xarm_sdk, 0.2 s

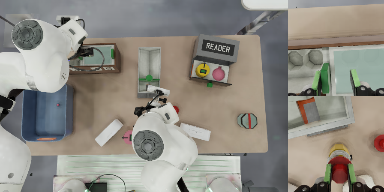R 451 -25 131, 22 -6 -97, -27 -96 -1, 23. L 696 266 150, 20 0 -98, 1 -100 0, 44. Camera 457 -1 845, 8 1 -100, -2 -100 -1
right.set_servo_cartesian([451.3, -25.4, 130.8, -179.6, -13.3, -16.0])
right.set_gripper_position(233)
left.set_servo_cartesian([695.9, 266.0, 149.9, -179.9, -11.8, 0.6])
left.set_gripper_position(450)

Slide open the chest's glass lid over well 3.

right.set_servo_cartesian([451.3, -25.4, 128.3, -179.5, -13.4, -16.0])
right.set_gripper_position(4)
left.set_servo_cartesian([696.0, 265.6, 150.0, -179.9, -11.9, 0.6])
left.set_gripper_position(454)
